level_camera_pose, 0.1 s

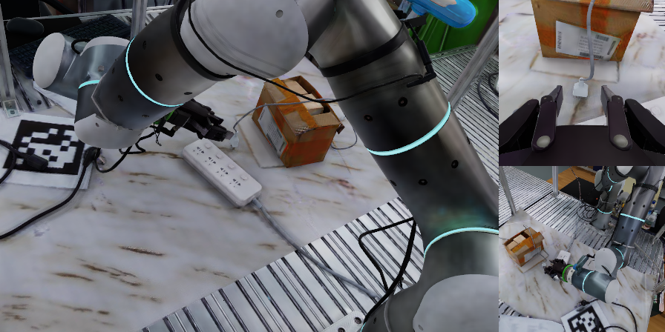R 105 716 833, 77 52 38, 48 -6 -88, 47. Camera 794, 16 70 70, 97 -23 0
R526679458577552538548494412047

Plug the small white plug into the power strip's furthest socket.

R527680459578550537545496411047
